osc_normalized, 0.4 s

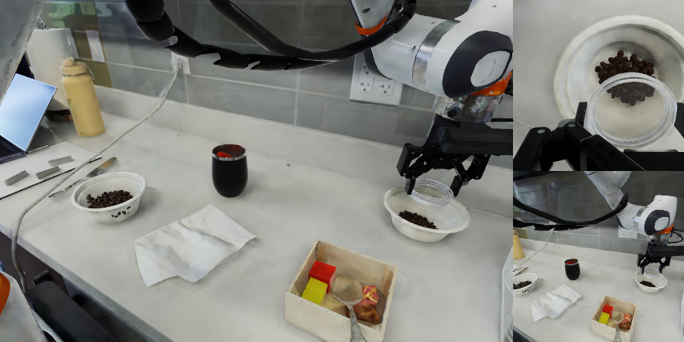R 651 -247 88, 9 5 -99, -51 86 0, 82. Camera 21 -275 427, 71 51 -48, 58 -81 0

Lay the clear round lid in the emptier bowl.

[-0.005, -0.005, -0.199, 0.000, 0.000, 0.000, 0.07]
